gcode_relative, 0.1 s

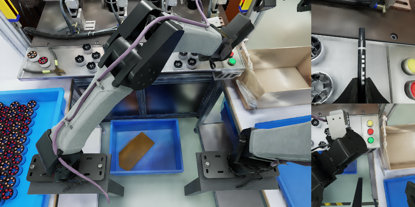R 272 -272 311, 46 1 -89, 0 -100 -1, 90. L 420 -211 45, 74 -10 -67, 5 -98 20, 8. Camera -96 1 557, 48 -2 -88, -2 -100 1

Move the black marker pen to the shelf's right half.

T2 G91 G1 X-0.8 Y0.1 Z-3.4 A0.0 B0.0 C0.0 S0.0
